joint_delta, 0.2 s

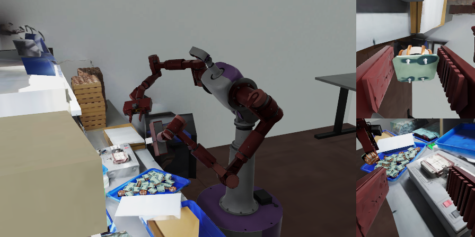R joints 26 36 2 -107 123 20 -35, 640 -111 211, 35 87 -35, 88 -43 -19, 49. L joints 8 85 -72 -95 -75 92 -51, 599 106 164, 0 -88 -47, 4 -47 88, 35. Base. Head 0 55. Camera 1019 1663 873, -32 -88 -34, -94 34 0

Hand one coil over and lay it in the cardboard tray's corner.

R303525680535641595199499 L481558469629414485622489 B500500500
